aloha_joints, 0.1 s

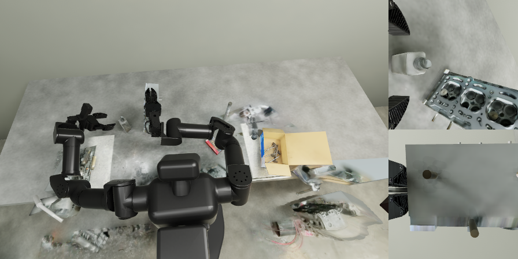R joints -72 -6 75 -101 109 -3 82, 574 144 394, 99 12 0, -12 97 22, 7. L joints -31 64 -10 -84 23 35 -70, 539 432 187, 47 -57 -67, -77 -64 0, 86. Camera -176 -46 1277, 48 -3 -88, -9 -100 -2
[-0.543, 1.113, -0.178, -1.461, 0.403, 0.616, -1.219, 0.82, -1.258, -0.109, 1.306, -1.756, 1.894, -0.044, 1.429, 0.07]

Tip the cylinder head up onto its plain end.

[-0.543, 1.113, -0.178, -1.461, 0.403, 0.616, -1.219, 0.83, -1.278, -0.108, 1.316, -1.748, 1.873, -0.077, 1.380, 0.00]
